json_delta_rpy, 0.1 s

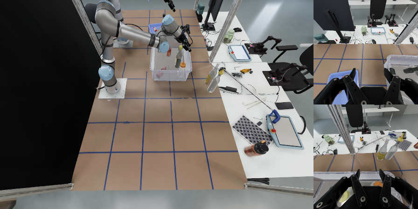R 713 -164 294, 70 -3 -71, -5 -100 0, 67. L 617 422 334, 64 1 -76, 1 -100 0, 88. Camera 436 -1116 995, -1 49 -87, 100 0 -1

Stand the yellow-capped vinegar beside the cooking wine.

{"right": {"position": {"x": -19.7, "y": 15.9, "z": -1.3}, "rotation": {"roll": 0.0, "pitch": 0.0, "yaw": 0.5}, "grip": 0.77}}
